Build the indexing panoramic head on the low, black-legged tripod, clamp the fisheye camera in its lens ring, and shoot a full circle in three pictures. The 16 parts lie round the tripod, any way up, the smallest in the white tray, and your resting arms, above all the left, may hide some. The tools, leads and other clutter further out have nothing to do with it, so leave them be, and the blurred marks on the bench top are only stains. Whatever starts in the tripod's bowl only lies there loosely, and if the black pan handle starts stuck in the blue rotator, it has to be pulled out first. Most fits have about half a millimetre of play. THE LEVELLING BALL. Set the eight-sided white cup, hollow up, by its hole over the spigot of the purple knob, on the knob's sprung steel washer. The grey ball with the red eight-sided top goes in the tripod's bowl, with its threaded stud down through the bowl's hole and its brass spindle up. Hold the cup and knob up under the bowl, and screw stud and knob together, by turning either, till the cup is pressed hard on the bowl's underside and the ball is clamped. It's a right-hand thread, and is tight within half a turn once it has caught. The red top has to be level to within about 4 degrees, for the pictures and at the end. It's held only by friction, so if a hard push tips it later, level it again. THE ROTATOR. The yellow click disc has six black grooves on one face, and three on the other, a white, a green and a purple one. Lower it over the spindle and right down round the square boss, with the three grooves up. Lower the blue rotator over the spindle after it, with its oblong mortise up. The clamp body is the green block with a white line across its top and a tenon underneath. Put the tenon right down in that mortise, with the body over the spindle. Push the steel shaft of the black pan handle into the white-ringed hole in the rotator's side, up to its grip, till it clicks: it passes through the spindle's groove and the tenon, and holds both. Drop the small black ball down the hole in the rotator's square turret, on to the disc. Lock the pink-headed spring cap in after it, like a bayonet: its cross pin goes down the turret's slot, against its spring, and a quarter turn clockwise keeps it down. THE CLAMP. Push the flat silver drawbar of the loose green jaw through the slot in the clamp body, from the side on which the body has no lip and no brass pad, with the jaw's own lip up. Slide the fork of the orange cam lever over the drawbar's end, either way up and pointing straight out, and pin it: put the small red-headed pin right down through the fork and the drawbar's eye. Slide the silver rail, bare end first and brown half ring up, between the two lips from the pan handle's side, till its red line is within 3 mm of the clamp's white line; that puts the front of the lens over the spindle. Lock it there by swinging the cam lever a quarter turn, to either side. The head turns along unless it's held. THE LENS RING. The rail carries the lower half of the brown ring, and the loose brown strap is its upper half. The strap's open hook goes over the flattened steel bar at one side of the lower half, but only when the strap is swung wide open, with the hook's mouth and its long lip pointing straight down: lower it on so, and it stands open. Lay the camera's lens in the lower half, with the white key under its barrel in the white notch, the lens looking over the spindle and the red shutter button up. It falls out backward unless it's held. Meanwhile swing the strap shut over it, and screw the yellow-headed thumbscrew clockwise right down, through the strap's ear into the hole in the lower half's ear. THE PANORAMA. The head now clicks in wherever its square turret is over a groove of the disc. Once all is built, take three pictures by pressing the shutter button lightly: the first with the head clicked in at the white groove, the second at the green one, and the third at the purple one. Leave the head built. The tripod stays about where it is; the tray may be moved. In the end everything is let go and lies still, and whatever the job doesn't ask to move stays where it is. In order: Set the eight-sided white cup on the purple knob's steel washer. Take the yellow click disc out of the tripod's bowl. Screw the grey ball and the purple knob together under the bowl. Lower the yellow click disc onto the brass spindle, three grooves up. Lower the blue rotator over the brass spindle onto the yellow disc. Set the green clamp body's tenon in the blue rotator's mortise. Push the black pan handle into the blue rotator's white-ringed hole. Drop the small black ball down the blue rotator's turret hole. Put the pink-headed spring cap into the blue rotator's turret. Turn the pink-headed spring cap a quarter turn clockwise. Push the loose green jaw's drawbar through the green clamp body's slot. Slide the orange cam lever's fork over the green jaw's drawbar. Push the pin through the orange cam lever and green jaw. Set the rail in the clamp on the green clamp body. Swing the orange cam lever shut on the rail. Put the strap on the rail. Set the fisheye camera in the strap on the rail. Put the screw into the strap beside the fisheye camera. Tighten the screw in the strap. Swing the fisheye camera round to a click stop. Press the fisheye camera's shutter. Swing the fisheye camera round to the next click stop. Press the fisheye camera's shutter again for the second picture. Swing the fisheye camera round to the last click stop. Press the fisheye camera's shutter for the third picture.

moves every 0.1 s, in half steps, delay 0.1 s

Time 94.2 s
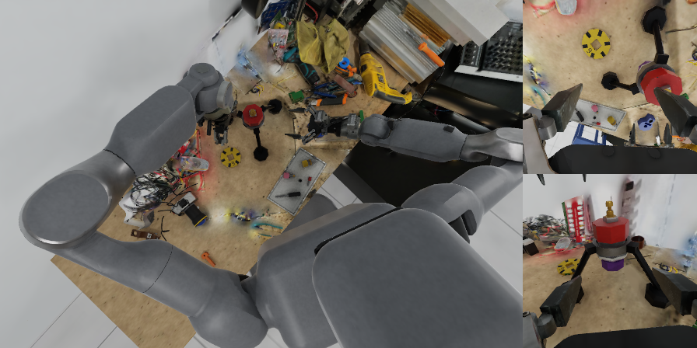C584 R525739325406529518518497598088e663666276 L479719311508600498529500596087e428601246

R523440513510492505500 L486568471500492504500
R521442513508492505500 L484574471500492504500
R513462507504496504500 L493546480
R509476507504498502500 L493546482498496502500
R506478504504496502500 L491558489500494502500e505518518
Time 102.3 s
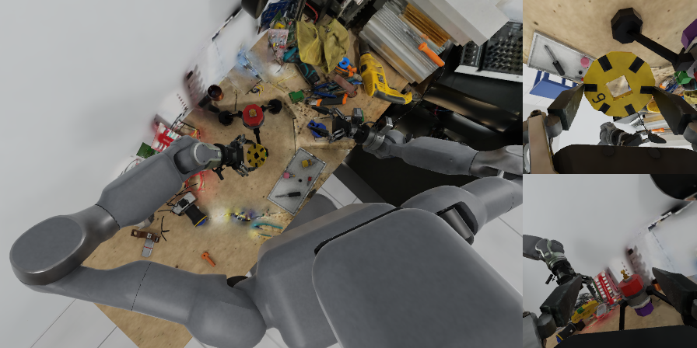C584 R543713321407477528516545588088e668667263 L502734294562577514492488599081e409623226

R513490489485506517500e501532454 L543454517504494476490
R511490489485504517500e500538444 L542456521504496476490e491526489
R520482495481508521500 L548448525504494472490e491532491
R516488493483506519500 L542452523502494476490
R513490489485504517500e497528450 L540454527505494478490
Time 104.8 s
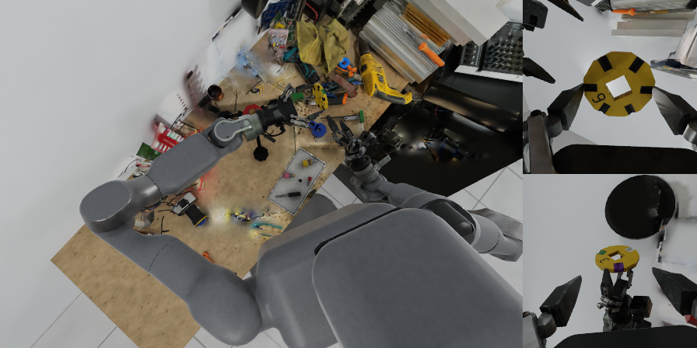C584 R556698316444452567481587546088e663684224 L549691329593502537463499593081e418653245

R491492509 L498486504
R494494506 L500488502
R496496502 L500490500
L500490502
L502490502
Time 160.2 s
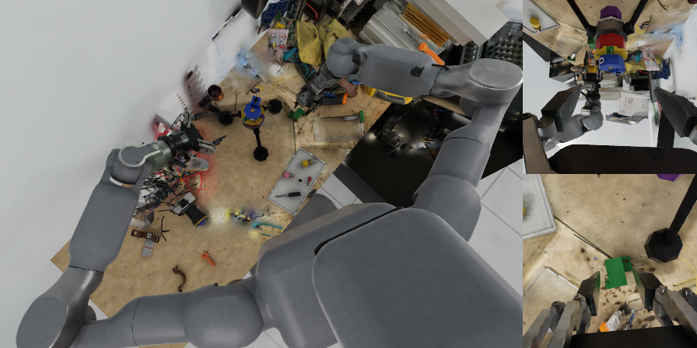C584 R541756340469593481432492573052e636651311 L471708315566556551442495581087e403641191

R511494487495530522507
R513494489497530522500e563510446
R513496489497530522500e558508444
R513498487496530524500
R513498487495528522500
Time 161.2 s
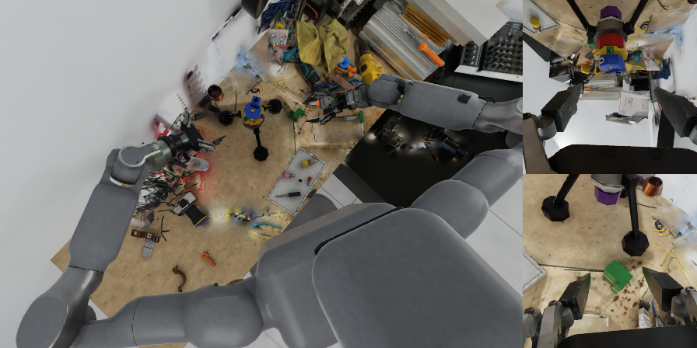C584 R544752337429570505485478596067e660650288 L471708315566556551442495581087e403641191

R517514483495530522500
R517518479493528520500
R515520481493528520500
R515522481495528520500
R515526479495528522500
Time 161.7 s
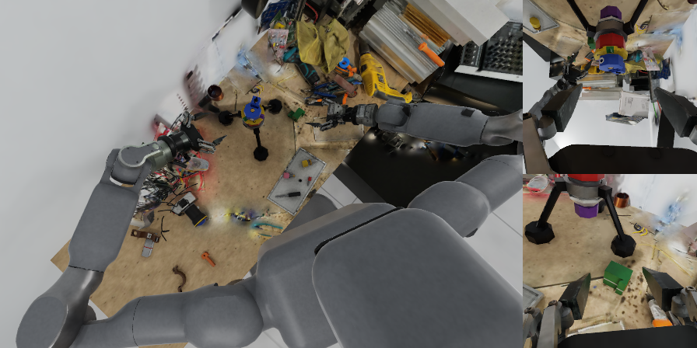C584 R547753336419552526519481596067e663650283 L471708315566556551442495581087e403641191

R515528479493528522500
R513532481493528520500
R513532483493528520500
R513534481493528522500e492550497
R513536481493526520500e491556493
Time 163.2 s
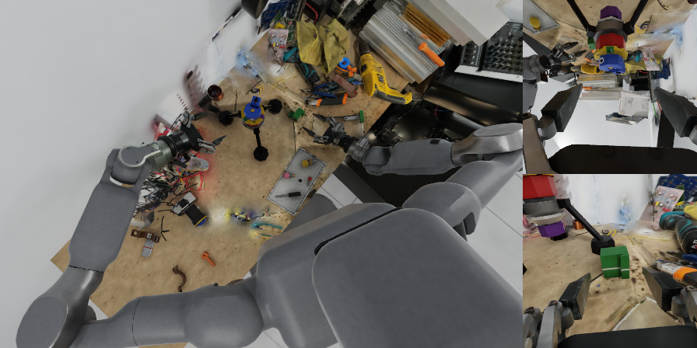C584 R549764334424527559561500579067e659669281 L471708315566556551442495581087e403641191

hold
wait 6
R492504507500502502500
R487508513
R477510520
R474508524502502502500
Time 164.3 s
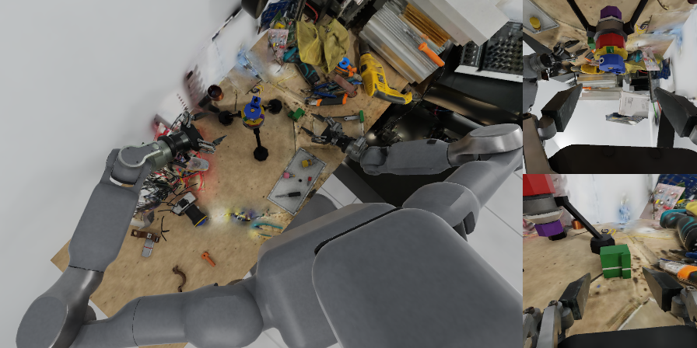C584 R547766335424527560562501578067e657672281 L471708315566556551442495581087e403641191

R473504522e491530489
R479504519e497526484
R487504515
R489504511
R491504509
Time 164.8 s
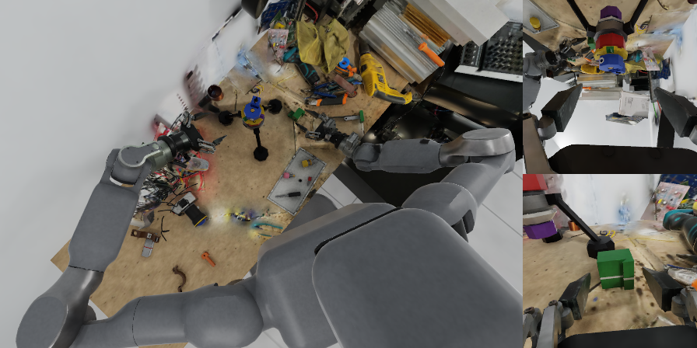C584 R542767339425525560563501578067e655677280 L471708315566556551442495581087e403641191

R491502509
R491498511e501512486
R491498509e501514484
R493502509
R496504504
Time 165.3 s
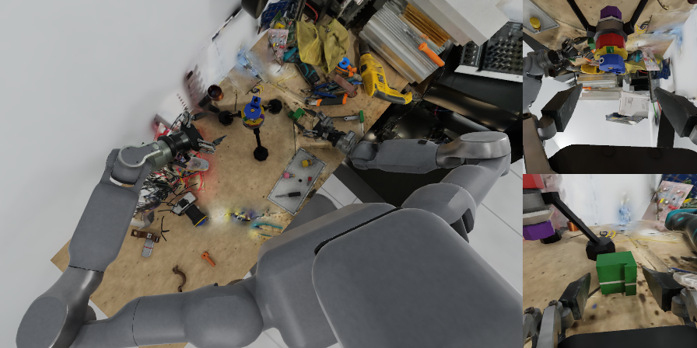C584 R540768341425525560563501578067e655680279 L471708315566556551442495581087e403641191

hold
hold
hold
hold
R498498500500500500460
R498498500500500500460
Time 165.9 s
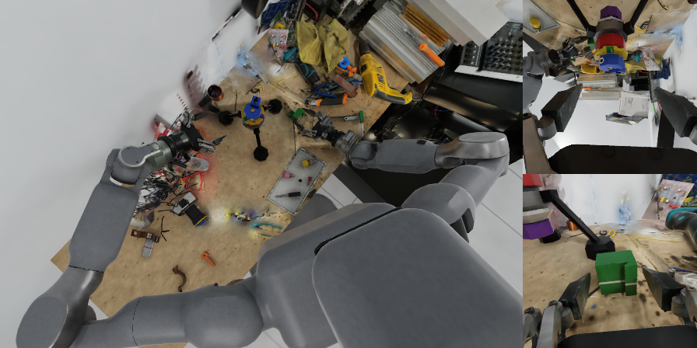C584 R540768341424526560563501578058e654680279 L471708315566556551442495581087e403641191

R500498500500500500460
R500498500500500500460
R500498500500500500460
R500498500500500500460
hold
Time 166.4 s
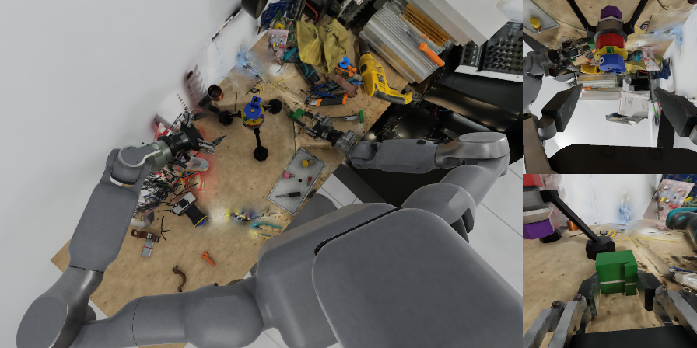C584 R540768341424526560563501578043e655680279 L471708315566556551442495581087e403641191

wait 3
R500490502
R500482502
R496456502502496498490
R492438501504494494490
R484410501505490488490e534442492
R478396497507484484490e536430492
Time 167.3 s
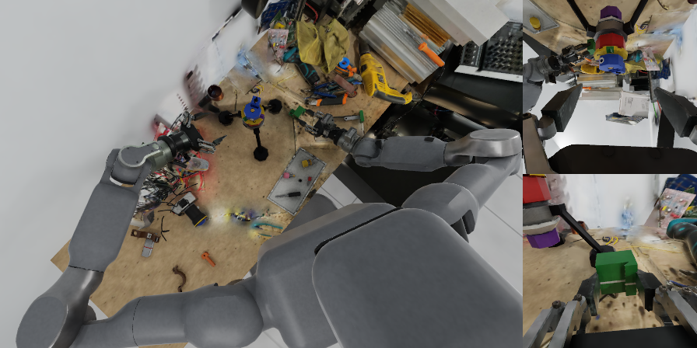C584 R539760341424529558560498580043e658673279 L471708315566556551442495581087e403641191

R474382498509480483490
R474384496509480479490
R472378498509480479490
R470376498511478479490
R470384500511478479490
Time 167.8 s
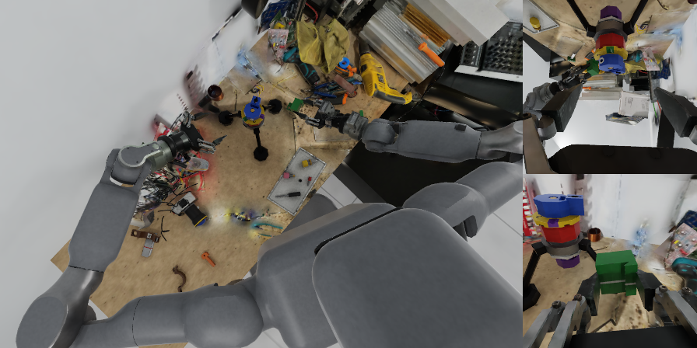C584 R533732339422543545541482589043e665654278 L471708315566556551442495581087e403641191

R470390500511478479490
R470402500511478477490
R468412500513478477490
R466418500513476477490
R464422500513476477490
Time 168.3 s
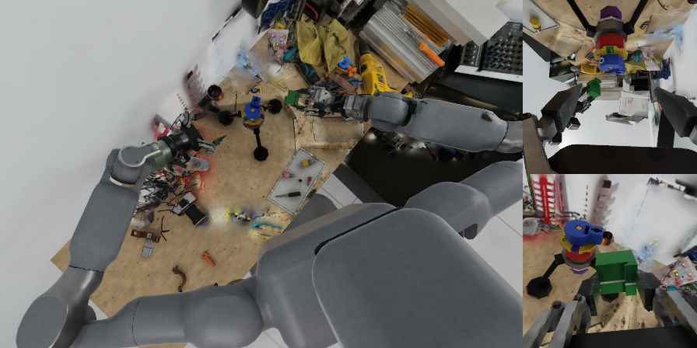C584 R528715337425557534520470593043e666648279 L471708315566556551442495581087e403641191

R464424502513476477490e471544540
R462428501511476477490e459546553
R462442503511476477490
R462456505513476477490
R464476500511476477490
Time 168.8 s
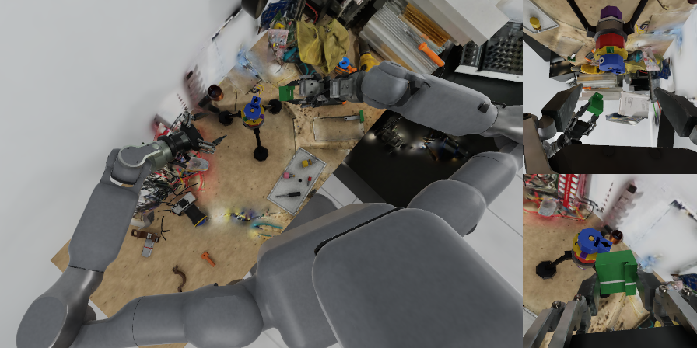C584 R520700336435572523489461591043e656651292 L471708315566556551442495581087e403641191

R472488502510476471490
R472490504512476469490e435390570
R474492504512474469490
R474496504512474469490
R472504502510476471490e423434549
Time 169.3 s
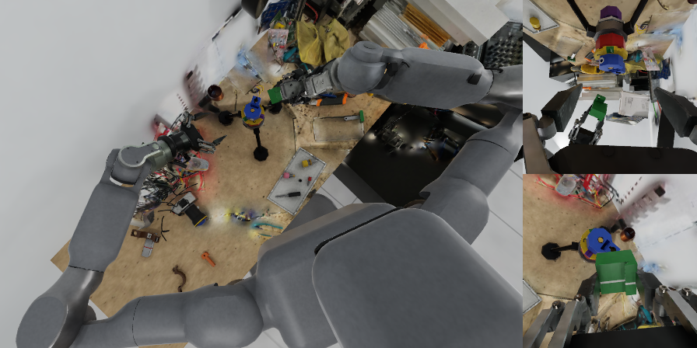C584 R514700334450585516460461583043e641633307 L471708315566556551442495581087e403641191

R470512500510476471490
R472518500510478471490
R472522498508478473490
R472524498508476473490
R472524500510476471490e403438520
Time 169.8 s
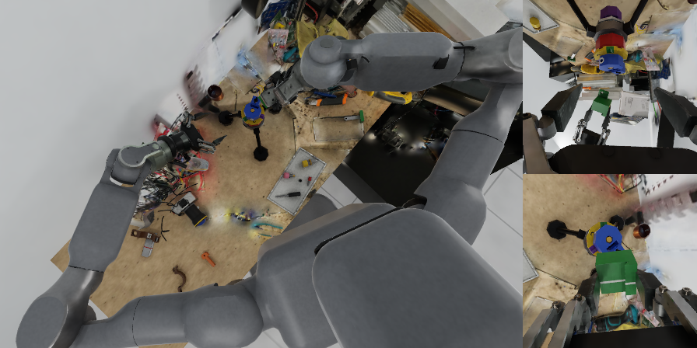C584 R507704333469594515435468569043e620620317 L471708315566556551442495581087e403641191

R472524498510476471490e397436515
R474520500510476471490
R476518502510476471490
R472514500510476471490
R472514500510478471490
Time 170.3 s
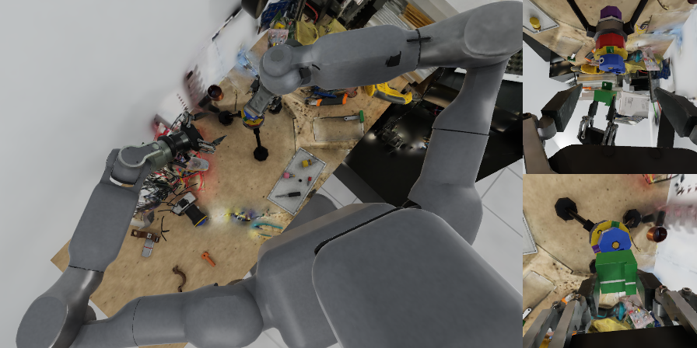C584 R501709332490598517416482551043e596609320 L471708315566556551442495581087e403641191

R472514500508478473490
R476512502508480475490e407468482
R482508503507486484490e433472482
R490508505505492488490
R494510504503494490490
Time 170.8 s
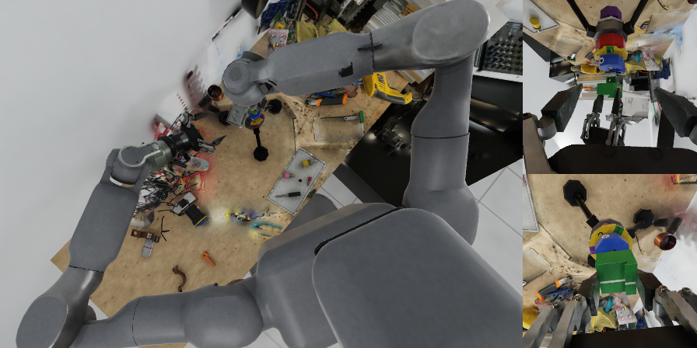C584 R496712331503597522407495537043e578604317 L471708315566556551442495581087e403641191

R492510503503494492490
R494512500501494492490
R496514500502496494490
R498516502
R500512502
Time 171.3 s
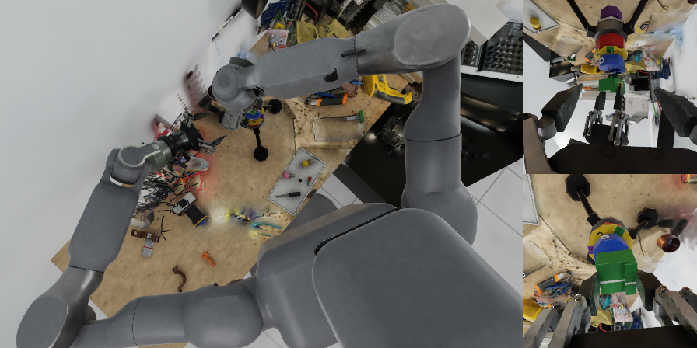C584 R495714331508597524406500533043e572604316 L471708315566556551442495581087e403641191

R500508502
R498504502
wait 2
R498502502
R496502500
R496504500
R498506500
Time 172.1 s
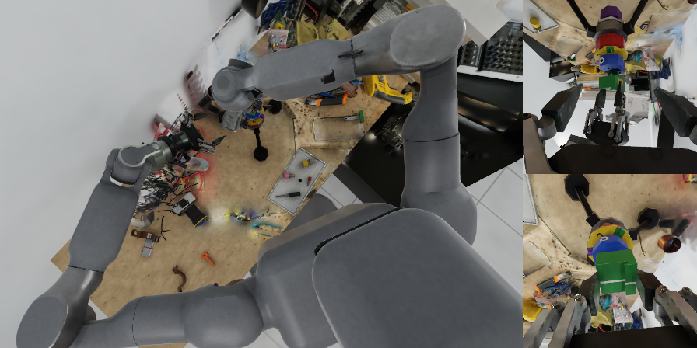C584 R494715331509597524406500533043e571604316 L471708315566556551442495581087e403641191

R500508500
R500508500
R500508500
R500506500
R500506502
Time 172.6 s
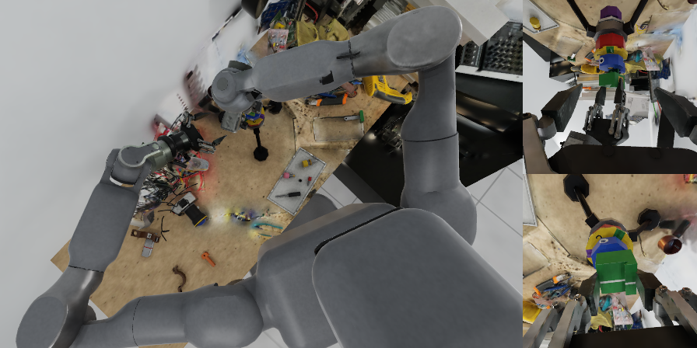C584 R494717331509597524406500533043e570605317 L471708315566556551442495581087e403641191

R500508502
R500510500
R500512502
R500512502
R500514502
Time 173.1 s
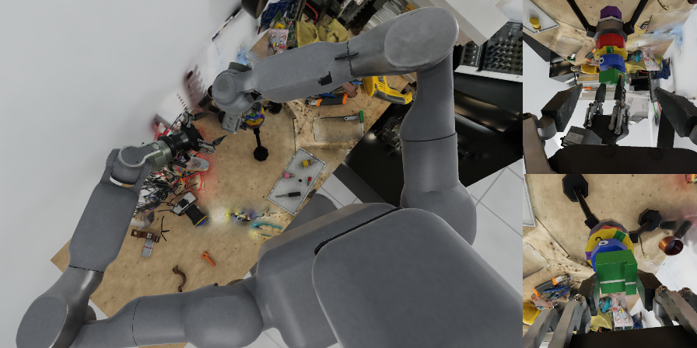C584 R494719331509597524406500533043e570606317 L471708315566556551442495581087e403641191

R500510502
R500508502
R500508502
R500508502
R500508502
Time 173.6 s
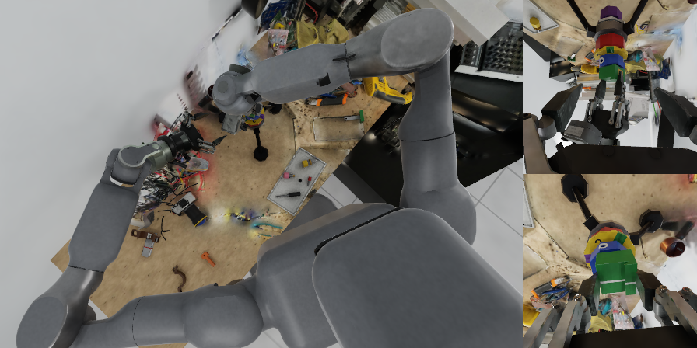C584 R494721331509597524406500533043e569607317 L471708315566556551442495581087e403641191

R500506502
R500504502
hold
hold
R502502502498500500514
R502502502498500500511
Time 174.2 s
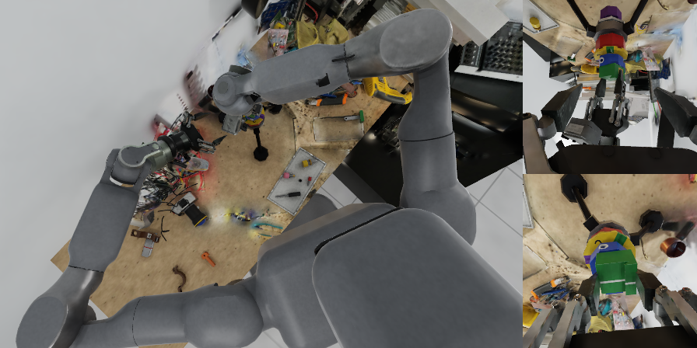C584 R494721331509597524406500533043e569608317 L471708315566556551442495581087e403641191

R502502502500500500509
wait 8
R500490498
R498482496
R495464490498504500500
R493452484496506502500
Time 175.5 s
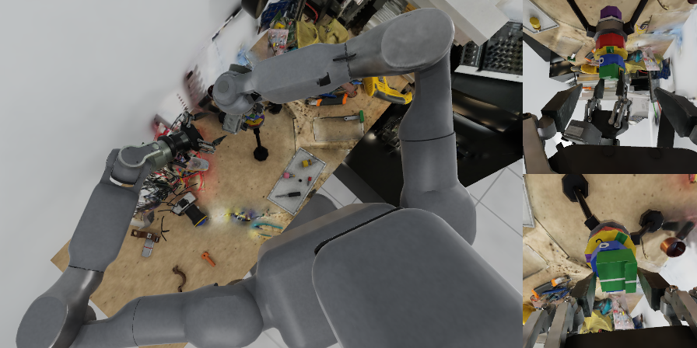C584 R494720330509597524406501533053e569607317 L471708315566556551442495581087e403641191

R487450481494514504500
R486454475492522505500
R484460471488530505474
R486462467486532507474
R492460464486534507481e507472487
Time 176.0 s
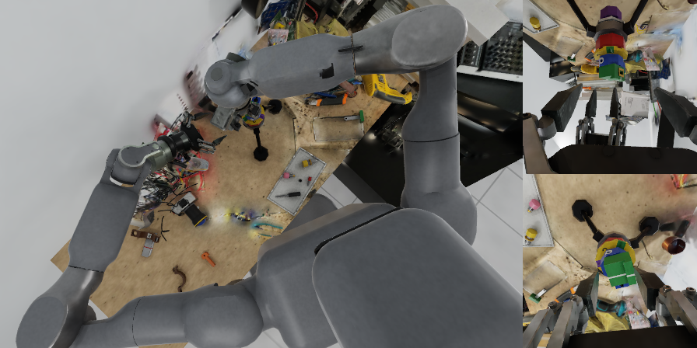C584 R492709323510599513415502553032e571602315 L471708315566556551442495581087e403641191

R499456460486534507494e513462485
R510456465490534505500
R519466455488534505500
R531478454490532505500e509396431
R543488457492532503500
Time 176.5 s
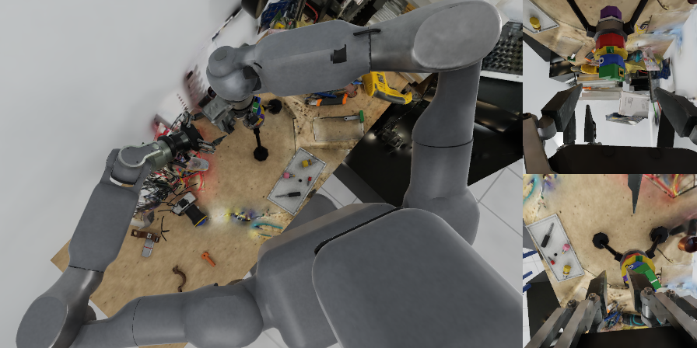C584 R494701309505600495436507576027e574590309 L471708315566556551442495581087e403641191

R536496476498520500500
R536508474496516500500e512460467
R539518457492522503500e516462467
R540518465494518500500
R540526465496514500500
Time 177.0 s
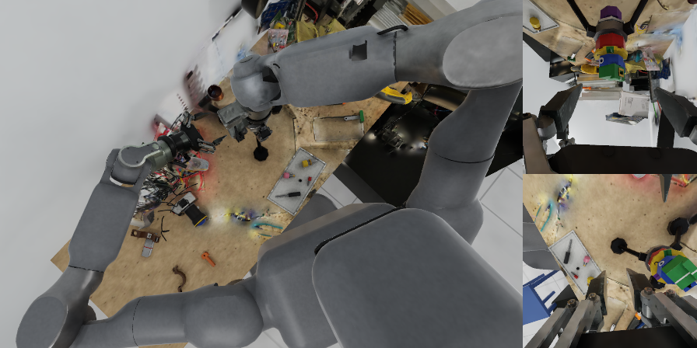C584 R502703300502599489450510586027e577578300 L471708315566556551442495581087e403641191

R538536461494516502500e520494497
R545542453492516501500e516492495
R545544459494516500500
R543546459494514500500
R545550453492514503500e506498500
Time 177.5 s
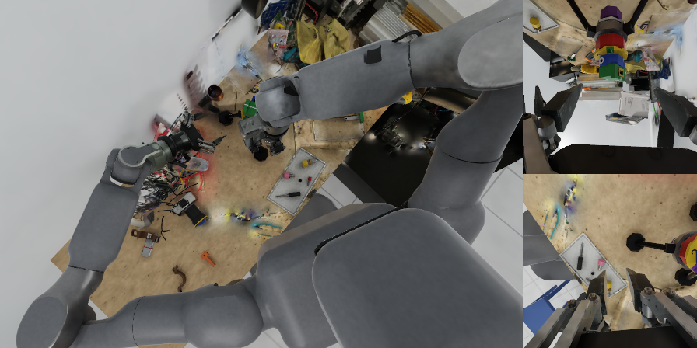C584 R512713290498599484464514592027e581577300 L471708315566556551442495581087e403641191

R528530468494508500500e487482481
R533534478496508498500
R528544474496510502500
R541556459492512501500e495516516
R539558457492512501500e489520519
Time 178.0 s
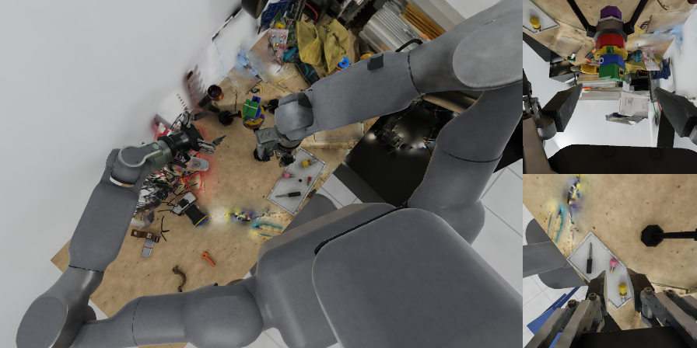C584 R518722283494598480472517594027e582579301 L471708315566556551442495581087e403641191

R540562465496510498500
R540564461494510498500
R524538472494506500500
R524538472494506500500e508538530
R524550472496508502500
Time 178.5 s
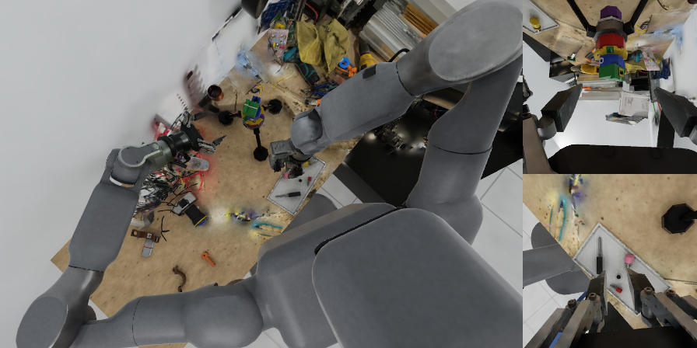C584 R526735276491597478479520596027e580585307 L471708315566556551442495581087e403641191

R537562459492510501500
R526538472494506498500
R524538474496506498500e516550531
R522548474496508500500e523564539
R528550462492510501500
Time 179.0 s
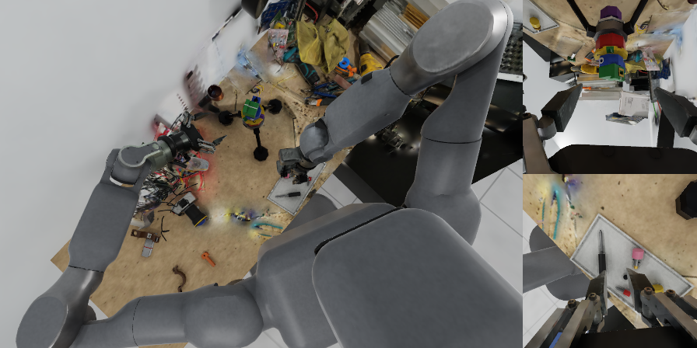C584 R532748270489596476486523596027e582597314 L471708315566556551442495581087e403641191

R520538473494508500500
R517532479496504500500
R513530483498504500500e515544519
R511526485e519544519
R507520484496504502500
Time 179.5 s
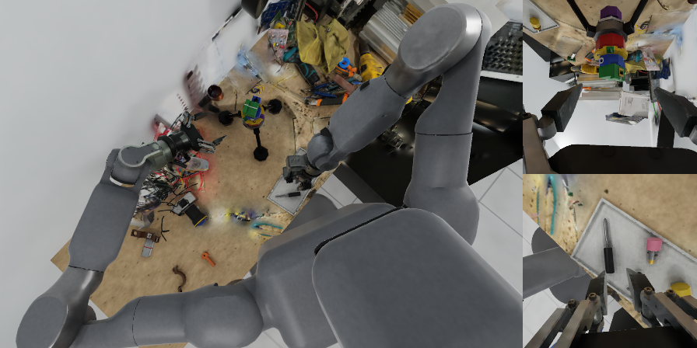C584 R536755266488596474490525596027e584607320 L471708315566556551442495581087e403641191

R503516488
R505514492
R504512494
R502512496
R500512496
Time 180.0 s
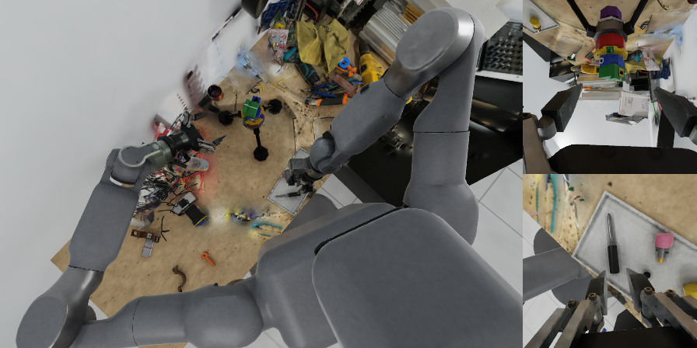C584 R537759263486595473491526596027e585613322 L471708315566556551442495581087e403641191

R498514496
R498510496
R498506498e506512504
R498502500e510508503
hold
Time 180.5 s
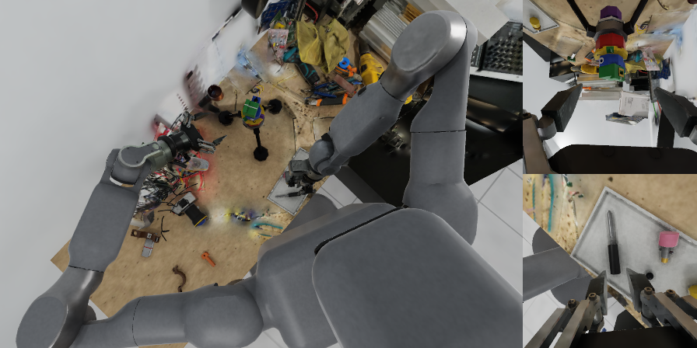C584 R538761262487595473491526596027e585615322 L471708315566556551442495581087e403641191

R496500502
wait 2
R496508498500502500500
R494514496
R491520493
R491522491
